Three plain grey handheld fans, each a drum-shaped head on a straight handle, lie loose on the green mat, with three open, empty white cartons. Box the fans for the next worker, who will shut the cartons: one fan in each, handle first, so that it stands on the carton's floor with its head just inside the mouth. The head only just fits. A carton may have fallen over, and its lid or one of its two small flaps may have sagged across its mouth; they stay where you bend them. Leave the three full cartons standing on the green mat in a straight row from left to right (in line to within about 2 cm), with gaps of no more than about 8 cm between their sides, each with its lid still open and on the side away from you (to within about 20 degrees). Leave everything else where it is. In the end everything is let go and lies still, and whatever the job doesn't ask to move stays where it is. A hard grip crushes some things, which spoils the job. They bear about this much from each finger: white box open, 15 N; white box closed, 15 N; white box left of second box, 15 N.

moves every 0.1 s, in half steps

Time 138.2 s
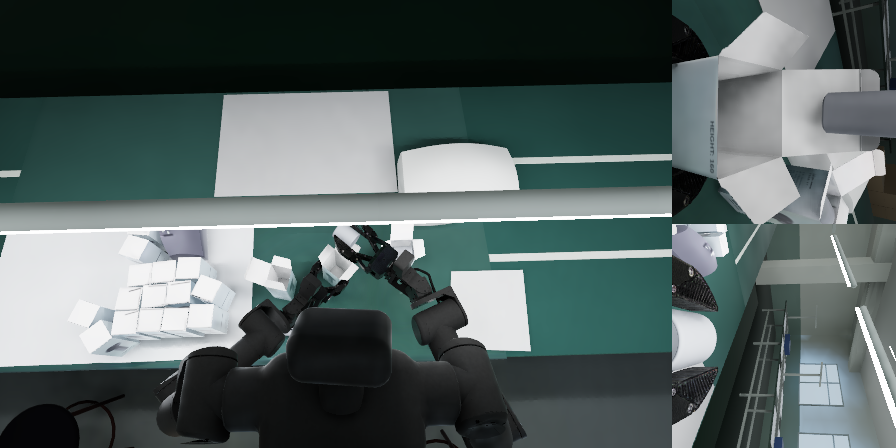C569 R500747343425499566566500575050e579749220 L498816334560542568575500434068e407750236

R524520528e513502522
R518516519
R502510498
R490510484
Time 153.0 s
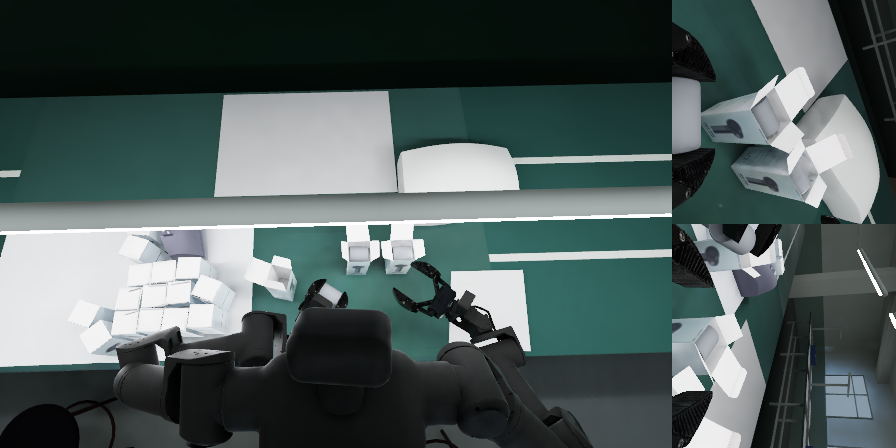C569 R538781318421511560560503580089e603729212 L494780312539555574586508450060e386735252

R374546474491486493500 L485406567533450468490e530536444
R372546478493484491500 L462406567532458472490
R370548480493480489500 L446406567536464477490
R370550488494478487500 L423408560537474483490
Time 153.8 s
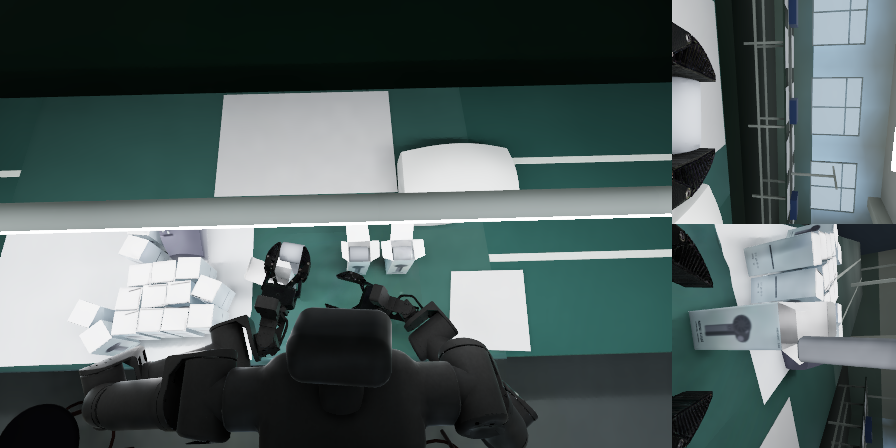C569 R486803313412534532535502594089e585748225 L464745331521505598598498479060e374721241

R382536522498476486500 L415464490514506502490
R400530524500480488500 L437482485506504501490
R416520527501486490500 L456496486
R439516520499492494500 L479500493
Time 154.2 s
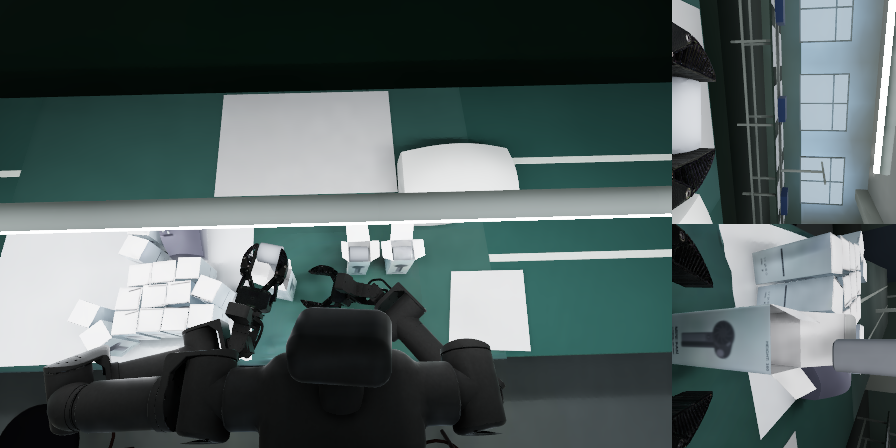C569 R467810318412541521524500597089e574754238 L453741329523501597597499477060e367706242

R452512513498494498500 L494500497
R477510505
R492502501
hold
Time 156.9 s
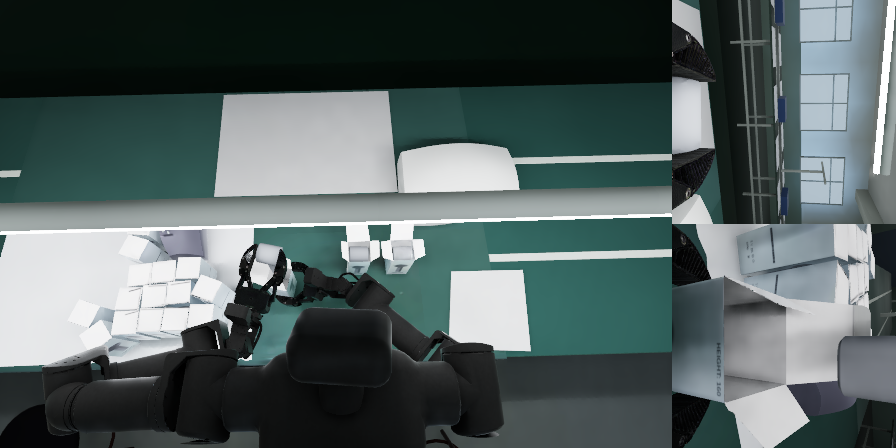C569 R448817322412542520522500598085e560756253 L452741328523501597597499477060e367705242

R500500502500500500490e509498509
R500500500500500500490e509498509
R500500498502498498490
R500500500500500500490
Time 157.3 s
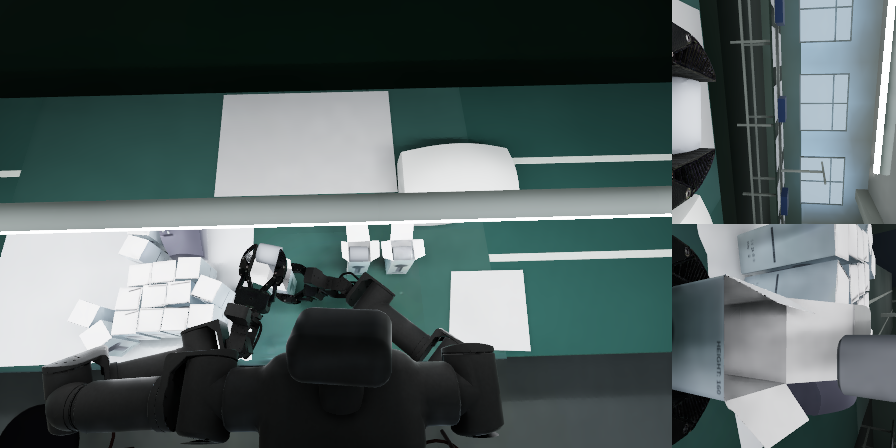C569 R448817322412543520522500598072e561756254 L452741328523501597597499477060e367705242

R500500500500500500492
R500500500500500500495
hold
hold
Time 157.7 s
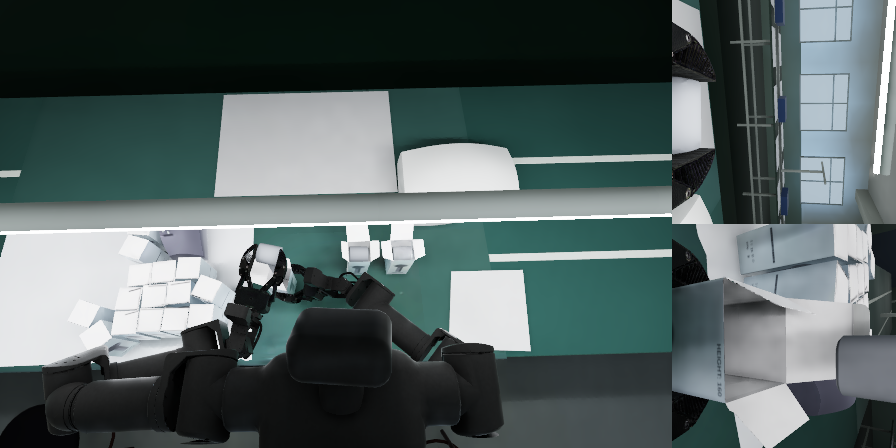C569 R448817322412542520522500598069e561756254 L452741328523501597597499477060e367705242

hold
L498512502
L498522502498498500490
L498540502
L500550500
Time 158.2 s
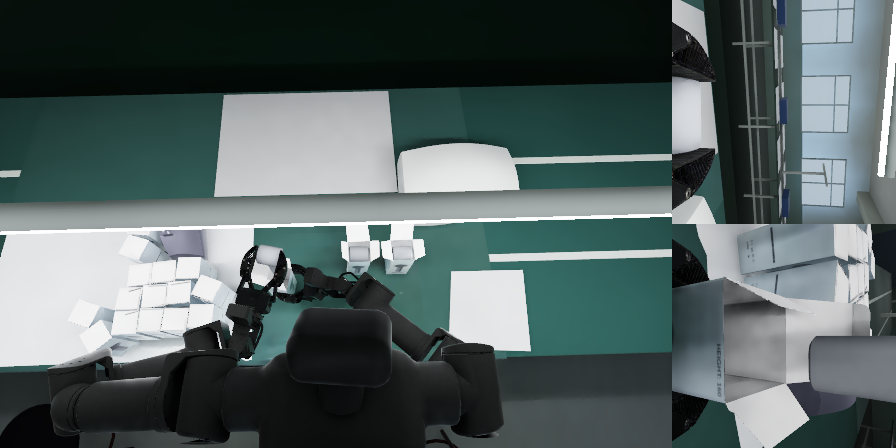C569 R448817322412542520522500598069e561756254 L452746329523501597597499478060e368708241

L500548500
L500542500
L500528500
L500520500
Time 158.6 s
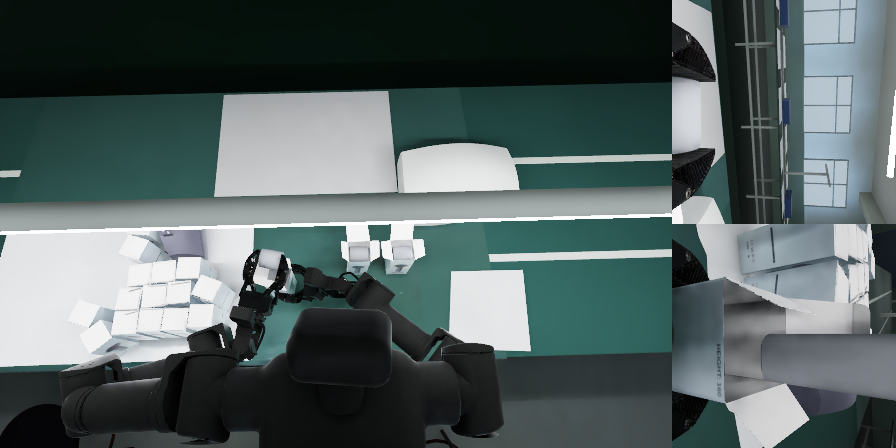C569 R448817322412542520522500598069e561756254 L452753329522501597597499478060e370713239

L499508492
L497500481
L493494467
L492490458
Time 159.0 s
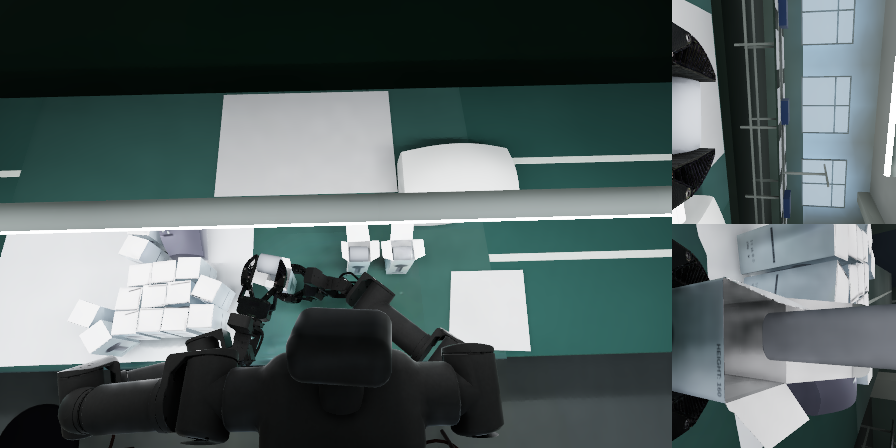C569 R448817322412542520522500598069e561756254 L451753324522501597598499478060e370712239

L493496461
L493500465
L495502475
L498504484
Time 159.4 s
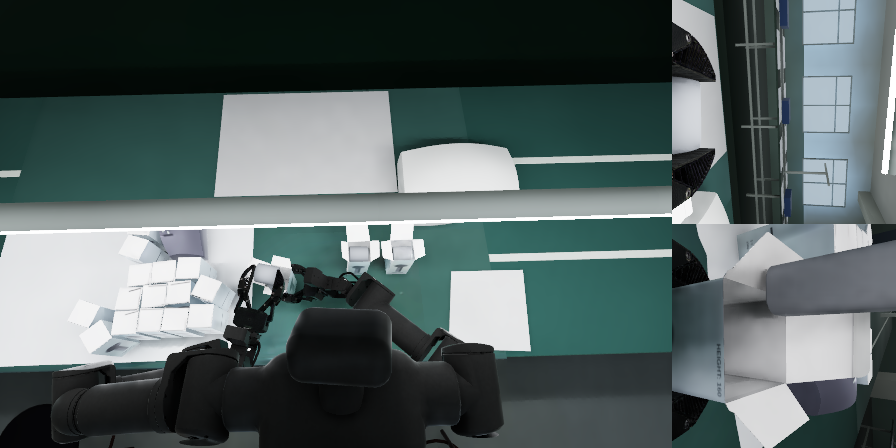C569 R448817322412542520522500598069e561756254 L450752318522501597597499478060e369709238

L501502504
L503504523
L507500537
L508498544
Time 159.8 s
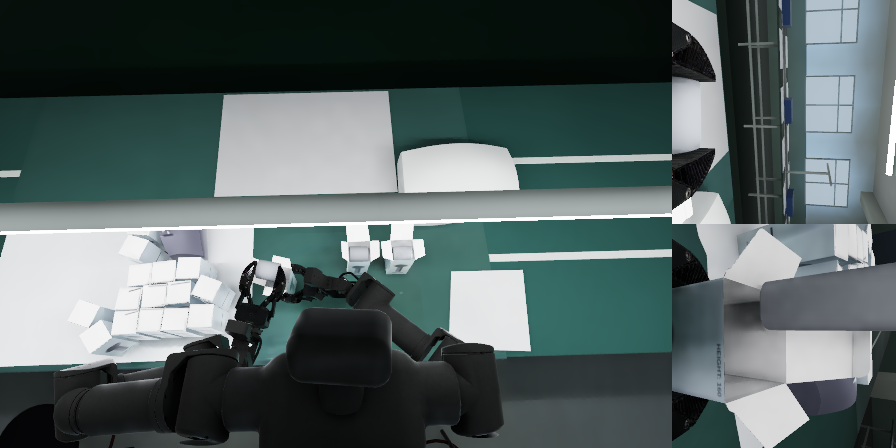C569 R448817322412542520522500598069e561756254 L450753322523502597597499477060e369710238

L505498535
L503498525
L502498512e505510493
L501498506e503506492
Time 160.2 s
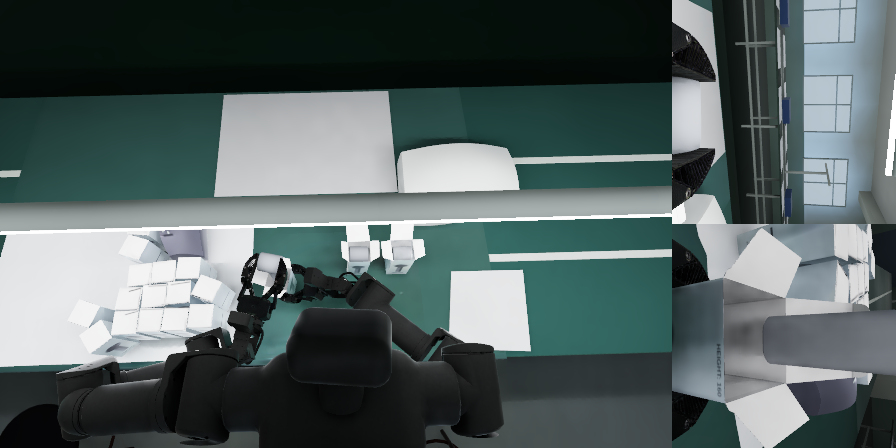C569 R448817322412542520522500598069e561756254 L451753326523501597597499477060e370712238

hold
hold
hold
L500528502
L500554502
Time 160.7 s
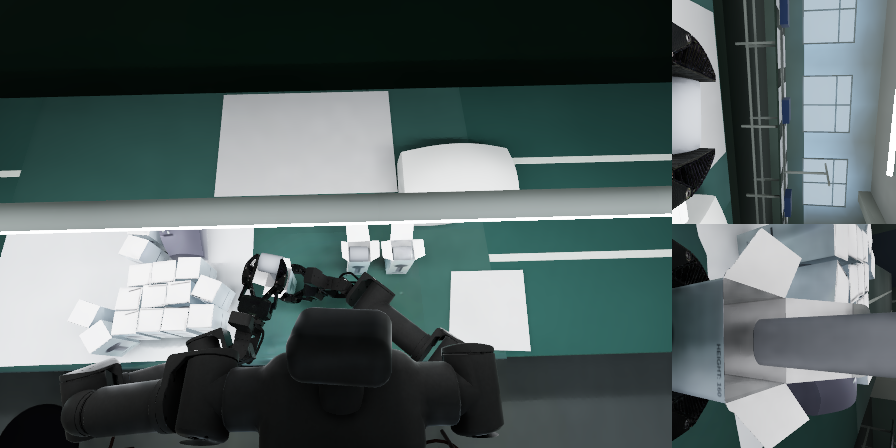C569 R448817322412542520522500598069e561756254 L451756326523501597597499477060e371715237

L500576500
L500584500
L498578502
L498568502
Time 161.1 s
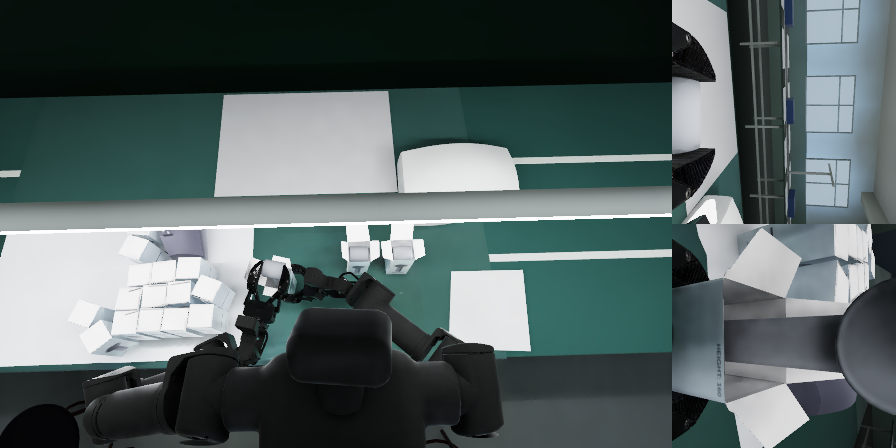C569 R448817322412542520522500598069e561756254 L451772326522501597597499478060e377725234

L500552502e529538484
L500542500e525530483
L496522501
L498506502
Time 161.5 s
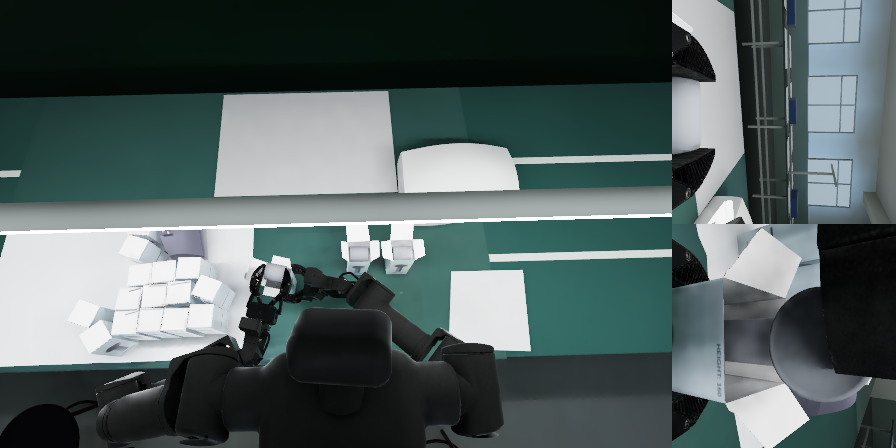C569 R448817322412542520522500598069e561756254 L451779326522502597597499478060e381730232

L500498502
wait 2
L500508500
L500518500
L500528500498500502490
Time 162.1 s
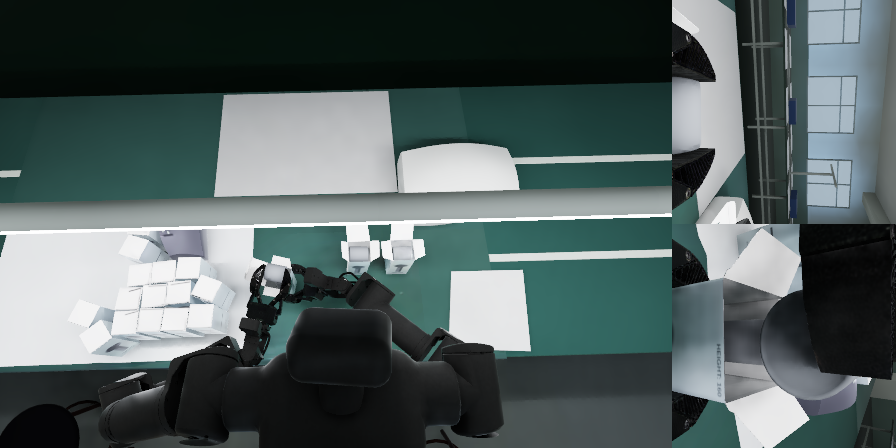C569 R448817322412542520522500598069e561756254 L451781326522502597597499478060e383732232

L500534500
L500538500
L502538500
L502534500
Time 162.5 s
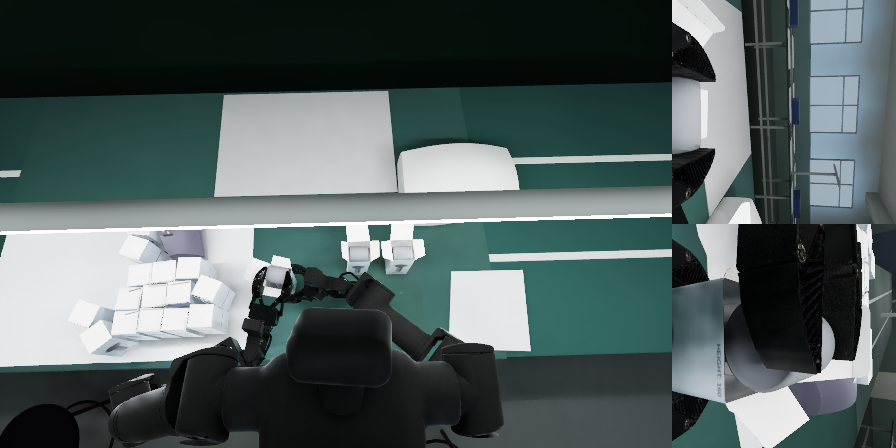C569 R448817322412542520522500598069e561756254 L451788326522502597597499478060e386735232

L500536498
L500526500
L500518500
L500508500
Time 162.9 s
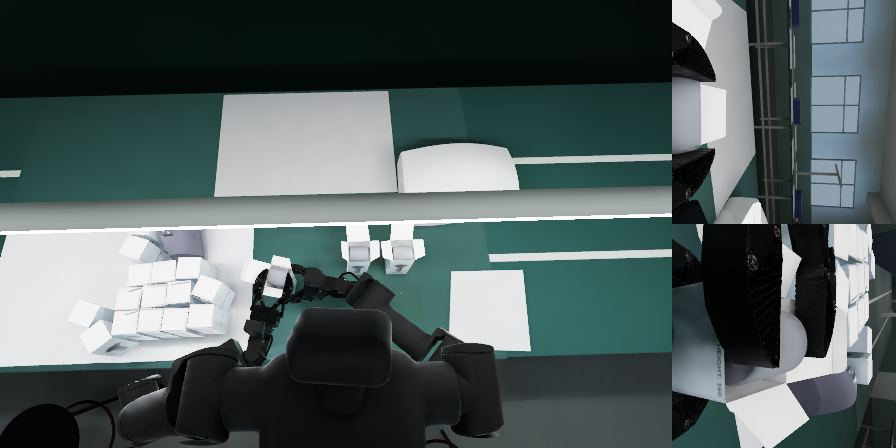C569 R448817322412542520522500598069e561756254 L451793326522502597597500478060e389738232

hold
hold
hold
L500500500500500500514
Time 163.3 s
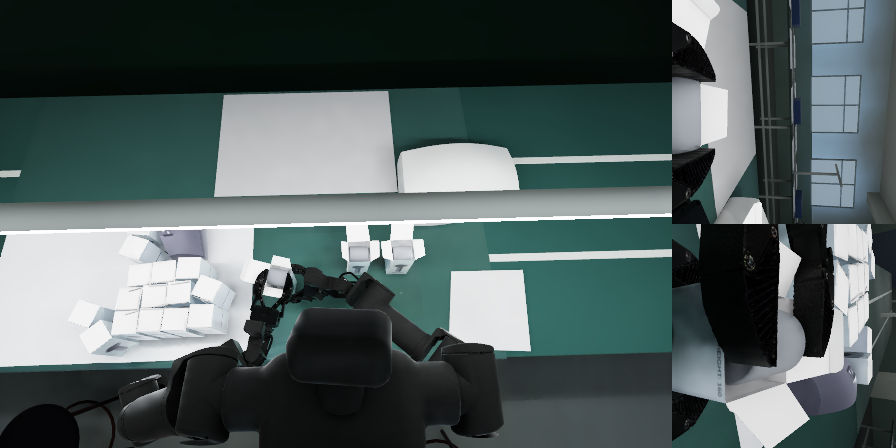C569 R448817322412542520522500598069e561756254 L451793326522502597597500478060e389738232

L500500500500500500506
hold
hold
hold
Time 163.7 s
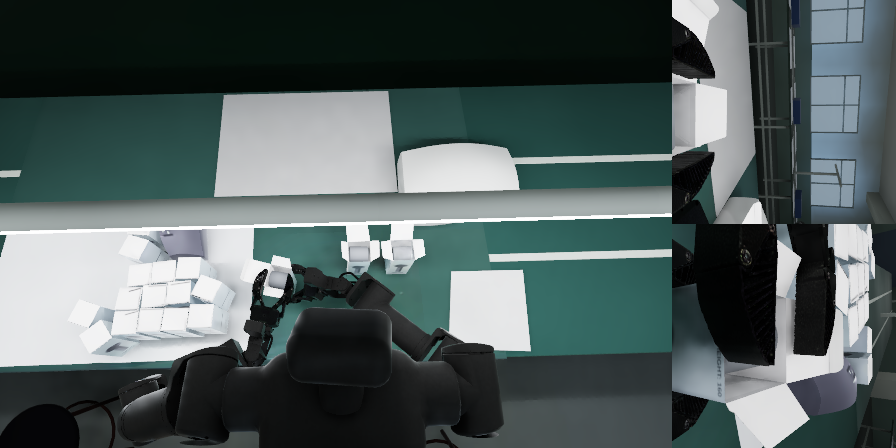C569 R448817323412542520522500598069e562756255 L451793326522502597597500478065e390738232

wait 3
Re517494523
Re534486547
Re536480560
Re534476563
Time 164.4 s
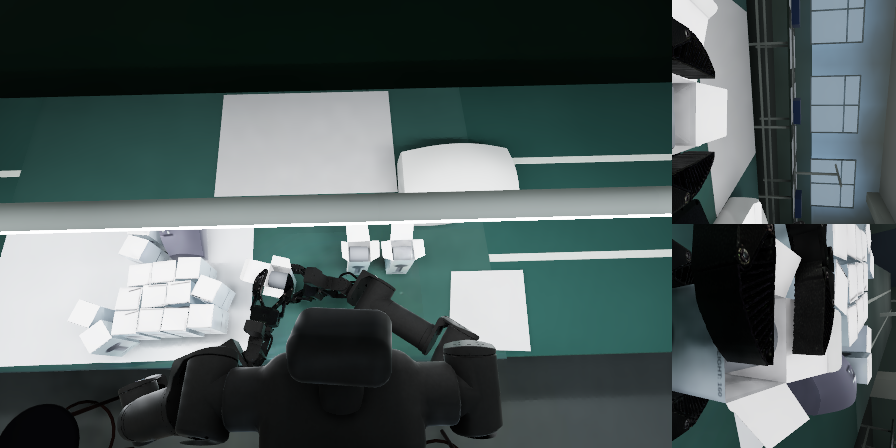C569 R447816322411542519522500598069e566753262 L451793326522502597597500478065e390738232

Re534470571
R506504501e533464579
R512510502e529458583
R516512504e523454584
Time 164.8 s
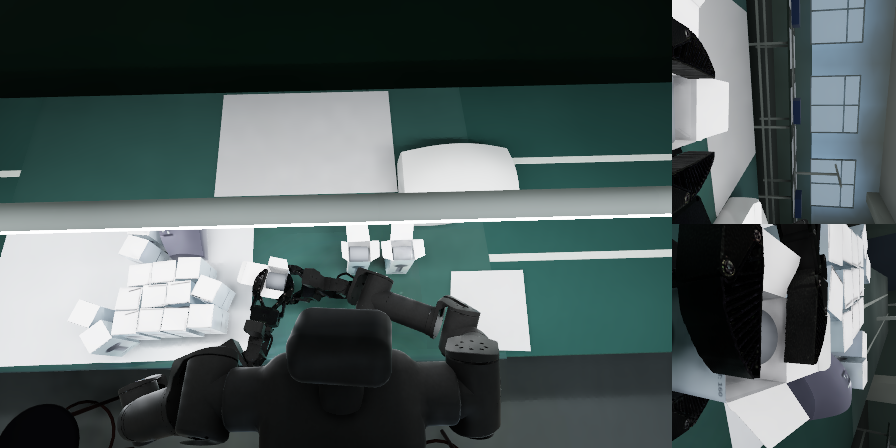C569 R445815321411541518520500598069e570749272 L451793326522502597597500478065e390738232

R517512506
R519512511
R517510508496506497500
R513508506
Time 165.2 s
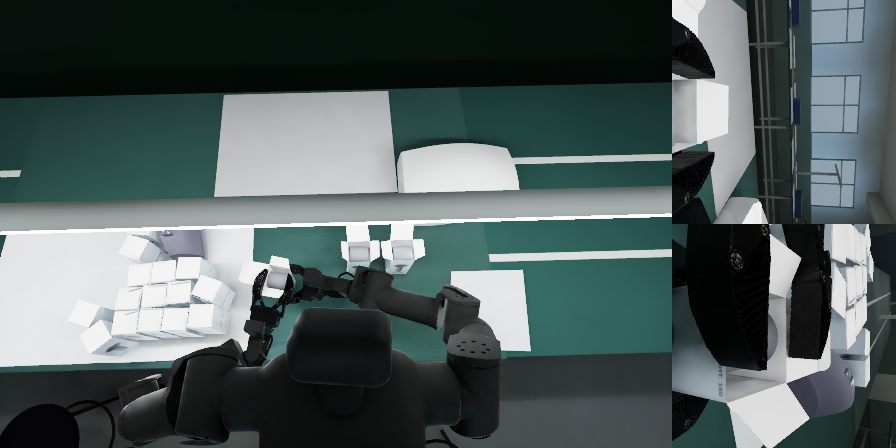C569 R447816322411542519521500598069e571746278 L451793326522502597597500478065e390738232

R508506503
R504506499
R504504499
hold
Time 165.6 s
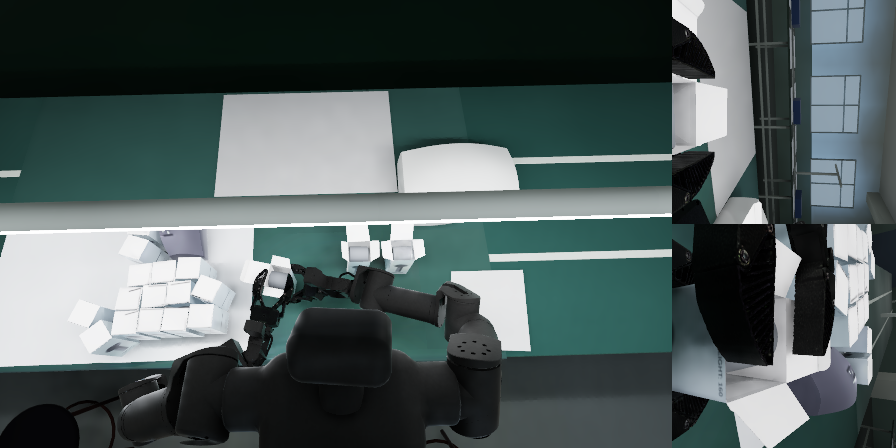C569 R448817322412543520522500598069e571745279 L451793326522502597597500478065e389738232

hold
hold
hold
L500484500
L498470500
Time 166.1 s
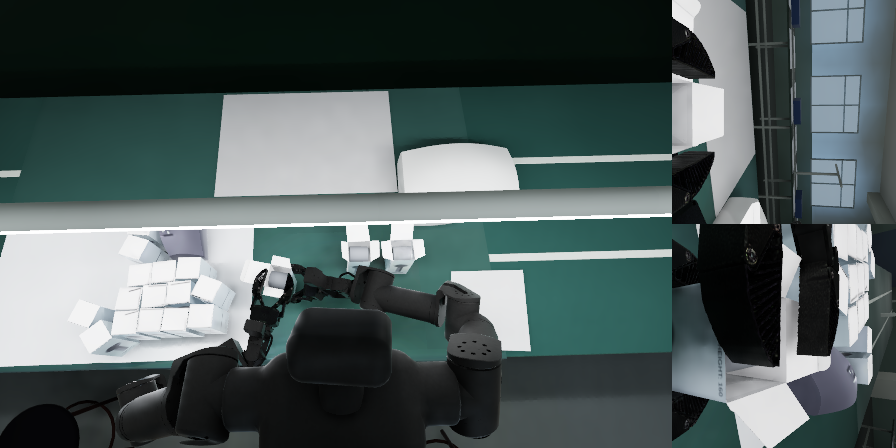C569 R448817322412543520522500598069e572745279 L451791326522503597597500478065e387736232

L472446498
L448428499
R505484507500510500500 L415426502
R512468514500518500500 L393432501
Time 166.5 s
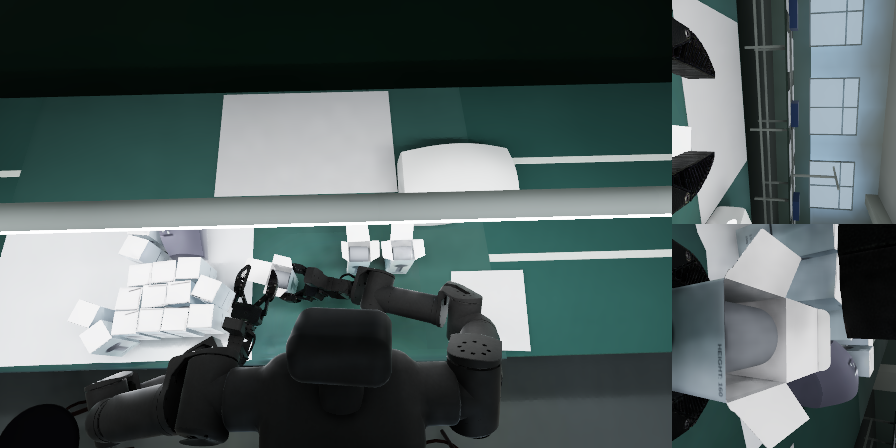C569 R449815323413543524527500596069e573745278 L437778326522503598598499478065e377723233

R522460527502538502500 L399446502
R534462545502558502500 L415456500e465432505
R547474543498568502500 L444462498e477448503
R552478548497574504500 L462466499
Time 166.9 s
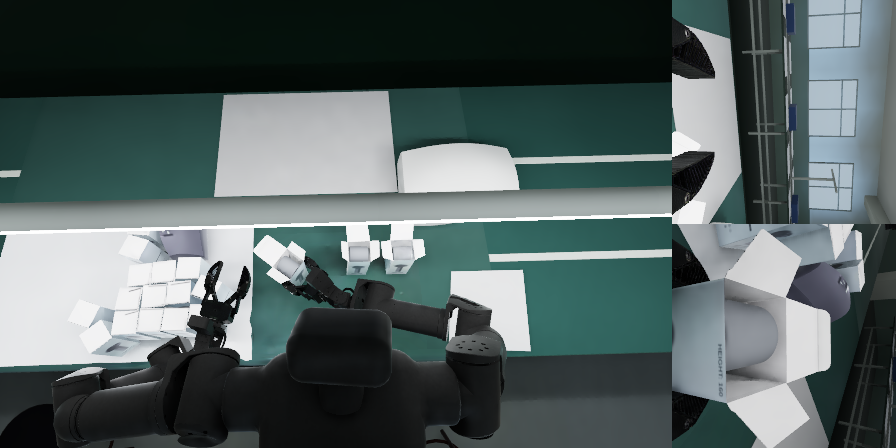C569 R459809334432543560566499575069e576748270 L422770326522503597597500478065e369710235

R554488544499576504500 L484480498
R557496542499578504500 L496492499
R558506534498572502500
R559512528498568502500
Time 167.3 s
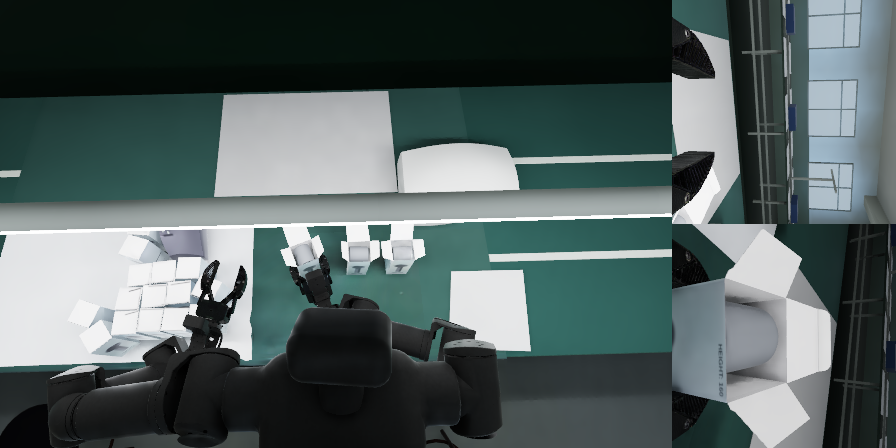C569 R472809343474543587596499529069e566754259 L421768326522503597597500478065e368708236

R552520519500556502500
R543530508500546502500
R532536502500530500500
R516534500500514500500e469500504
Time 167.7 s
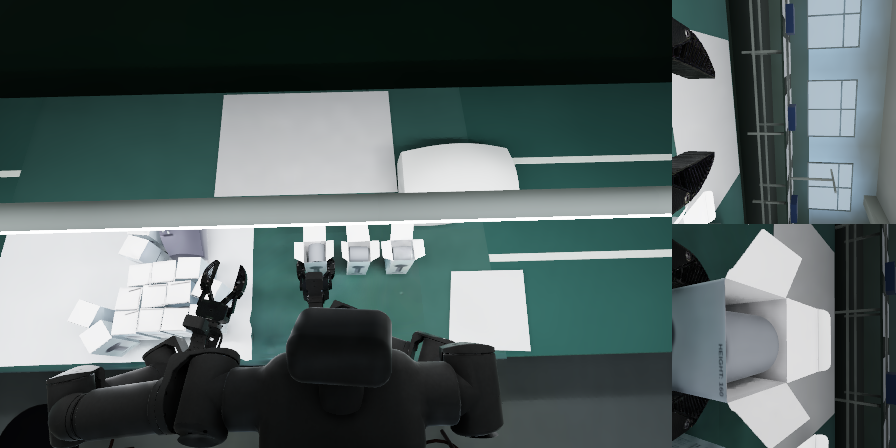C569 R480815344498542591600501501069e554757254 L421768326522503597597500478065e368707236

R510520501e488498511
R500504502
hold
hold
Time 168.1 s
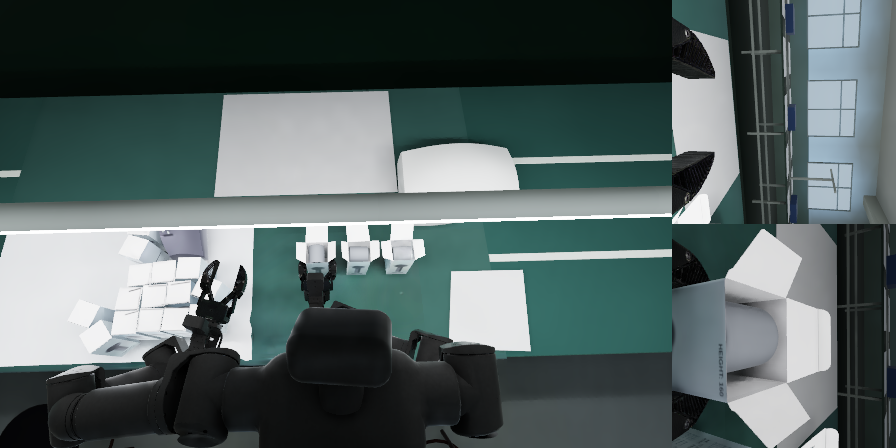C569 R481817345500542591600500500069e553756255 L421768326522503597597500478065e368707236

R498498502500500500525
R498498502500500500525
R498498500500500500519
R500500500500500500508
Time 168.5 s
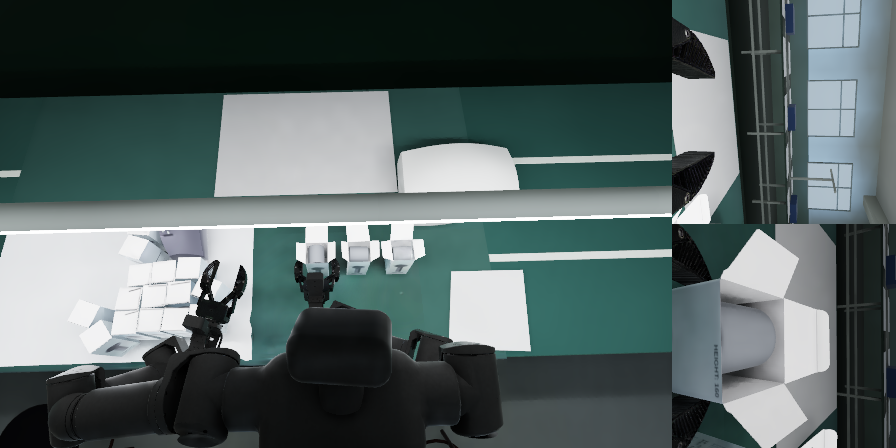C569 R480816345500542591600500500093e553756255 L421768326522502597597500478065e368707236

hold
hold
hold
R501494480
R502488460
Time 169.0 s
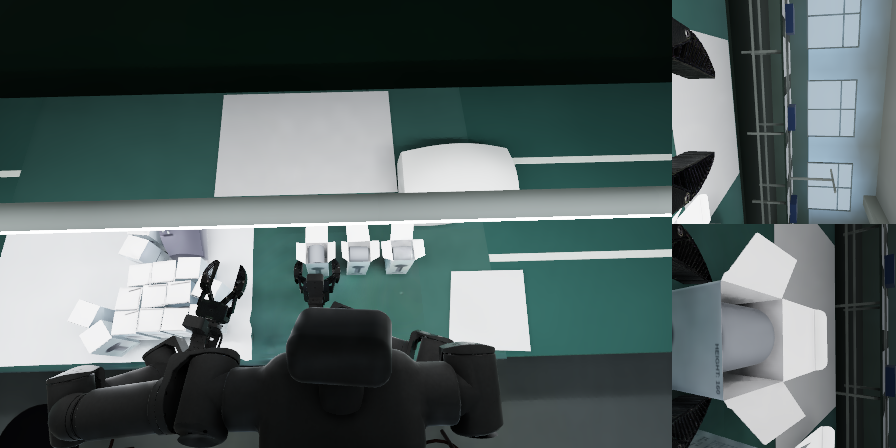C569 R480815343500542591600500500094e554756254 L421768326522502597597500478065e368707236

R506482428
R513476409
R551478406497498504500
R587480413497498508500
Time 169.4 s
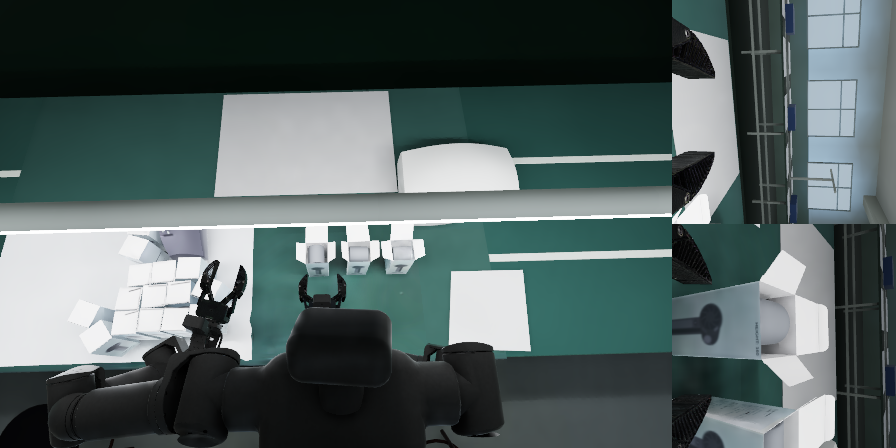C569 R488810326499542591600502500094e566756246 L421768326522502597597500478065e368707236

R621484446
R627486475499500504500
R616486496500502500500
R599490502501502494500
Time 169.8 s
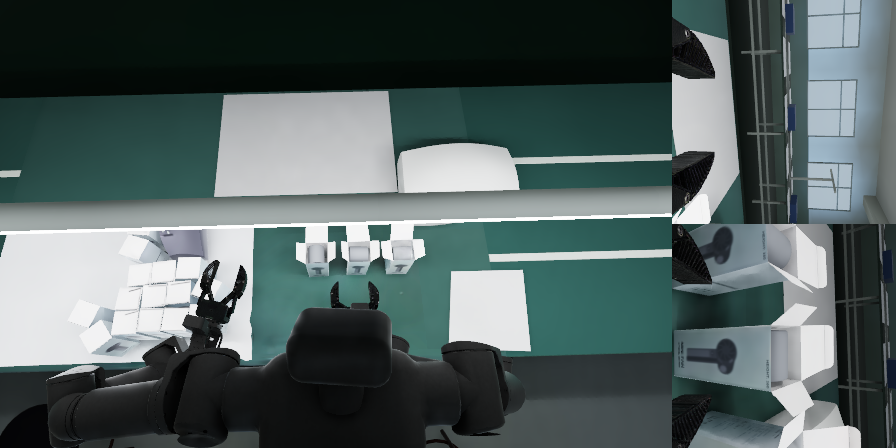C569 R511807321499542591600503500094e587749242 L421768326522502597597500478065e368707236

R570490502
R554494501499500496500
R526496500
R508498501
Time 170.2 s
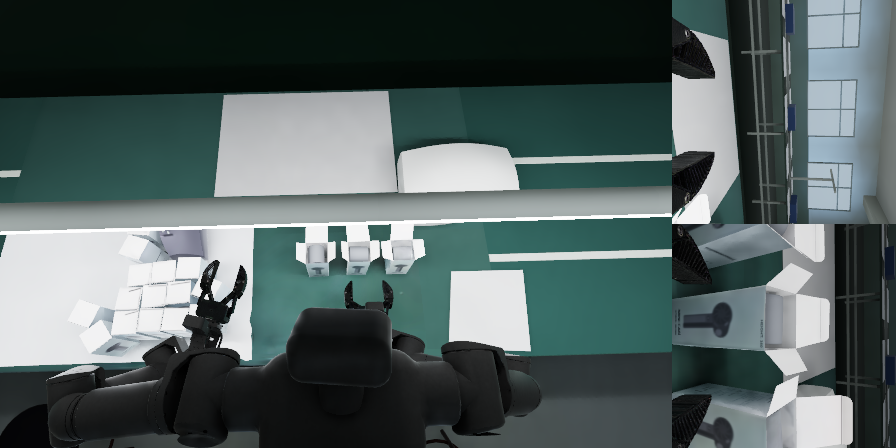C569 R520806321500543590600500500094e595745241 L421768326522502597597500478065e368707236

hold
hold
hold
hold
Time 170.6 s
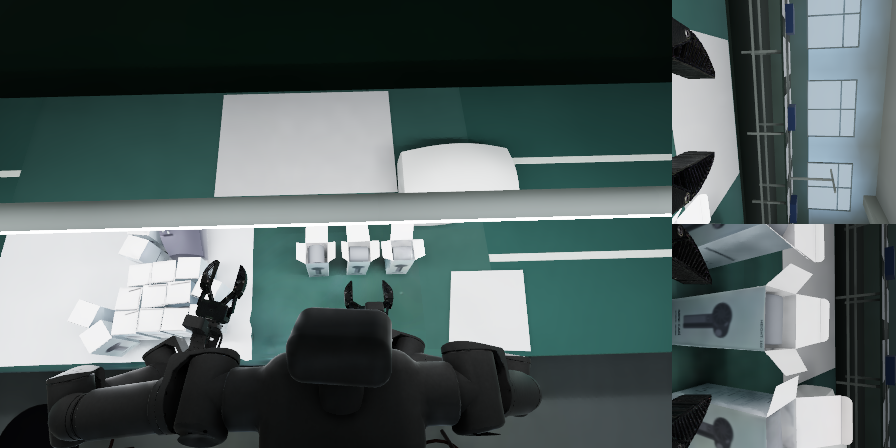C569 R520806321500543590600500500094e595745241 L421768326522502597597500478065e368707236

hold
hold
hold
hold
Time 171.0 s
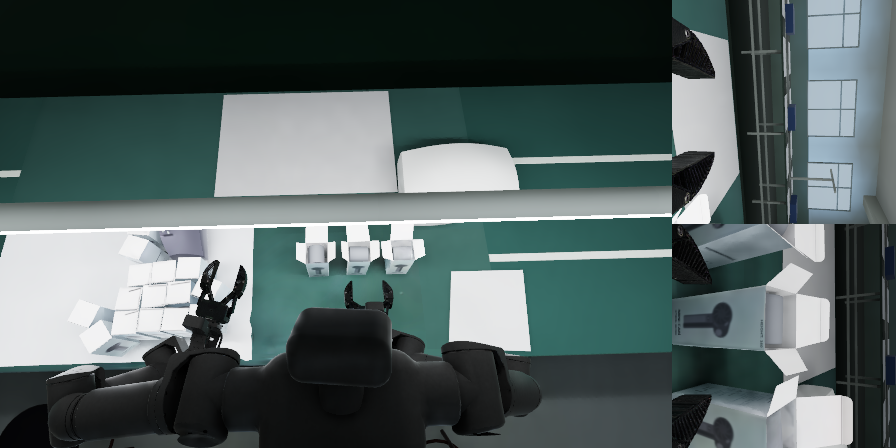C569 R520806321500543590600500500094e595745241 L421768326522502597597500478065e368707236

hold
hold
hold
hold
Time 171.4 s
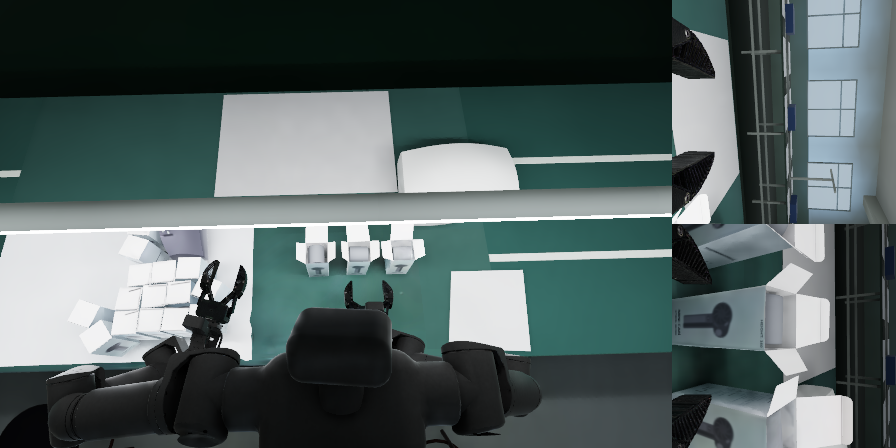C569 R520806321500543590600500500094e595745241 L421768326522502597597500478065e368707236

done
